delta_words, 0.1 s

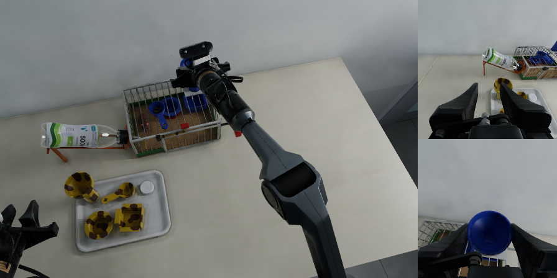R -44 656 584, -32 50 80, 93 0 37, 71. L -380 603 159, -19 46 87, 98 2 20, 40. Camera 864, 0 88 47, 100 0 0

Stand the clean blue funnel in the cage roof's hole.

R down 25 away 1 tipaway 0 close 14 L open 1
